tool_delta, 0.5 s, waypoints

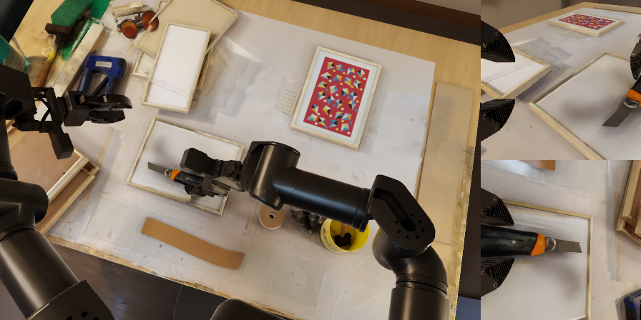R -134 959 242, -60 79 16, 26 0 97, 40. L -319 882 422, 73 62 29, -58 78 -23, 47. Camera 1007, 0 95 30, 100 0 0

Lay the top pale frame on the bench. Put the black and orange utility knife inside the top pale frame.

R497501507500500500516 L498497500501499500501
